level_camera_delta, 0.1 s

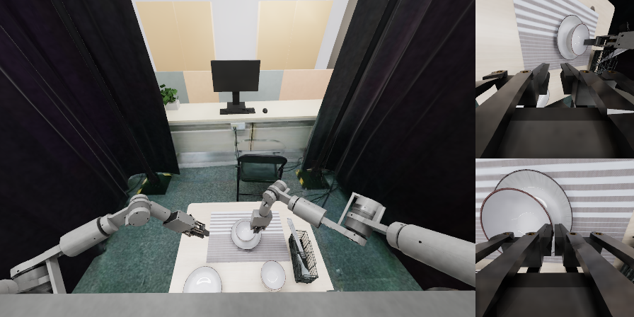R 99 920 406, -9 100 4, 100 9 2, 3. L -167 792 333, 54 84 3, 84 -54 4, 18. Base. Camera 1003, 0 67 74, 100 1 0

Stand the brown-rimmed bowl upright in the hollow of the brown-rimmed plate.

R501503500500500500497 L500500500500500500501 B500500500
